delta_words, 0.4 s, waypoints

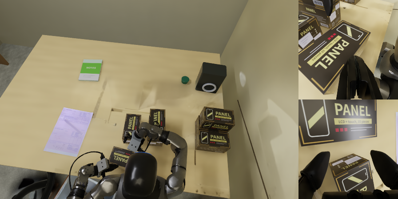R -80 994 321, -44 86 -24, -87 -35 34, 66. L -149 1009 208, 85 45 28, 32 -3 -95, 0. Camera 1121, 2 85 53, 100 -2 0

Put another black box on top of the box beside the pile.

R left 9 down 12 ccw 4 tipright 3 open 1 L right 7 down 5 near 16 tipnear 2 tipright 4
